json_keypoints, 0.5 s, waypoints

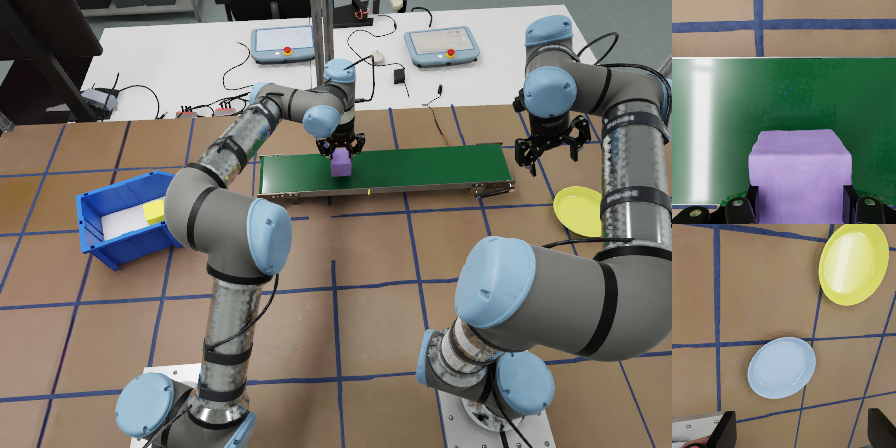R 433 -521 357, -27 -37 -89, 13 -93 34, 88. L 666 -46 146, 0 1 -100, 1 -100 -1, 52. Camera -124 -11 1096, 51 -1 -86, -5 -100 -2
{"right": {"points": [465.5, -476.6, 463.6, 426.2, -470.5, 338.2, 440.3, -570.6, 375.1]}, "left": {"points": [667.0, -47.0, 266.4, 666.6, -81.9, 146.2, 666.2, -10.3, 146.7]}}

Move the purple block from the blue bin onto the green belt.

{"right": {"points": [465.6, -476.6, 463.7, 426.3, -470.5, 338.3, 440.4, -570.6, 375.2]}, "left": {"points": [668.1, -49.7, 260.7, 667.9, -64.6, 140.6, 667.7, -33.4, 140.8]}}
